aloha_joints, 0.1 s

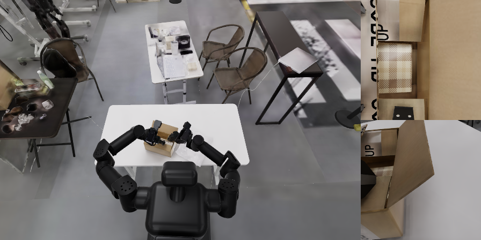R joints -48 -20 60 -87 -138 11 -54, 501 93 108, 28 60 -75, -31 -68 -66, 0. L joints -70 49 -76 -94 127 58 57, 474 188 98, 26 -8 -96, -30 -96 0, 107. Camera -178 -25 1359, 56 3 -83, 4 -100 -1
[-1.214, 0.857, -1.324, -1.639, 2.212, 1.008, 0.988, 1.00, -0.841, -0.350, 1.050, -1.517, -2.404, 0.200, -0.938, 0.00]

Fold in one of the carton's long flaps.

[-1.200, 0.845, -1.331, -1.620, 2.184, 1.006, 0.966, 1.00, -0.851, -0.358, 1.075, -1.513, -2.413, 0.190, -0.940, 0.00]
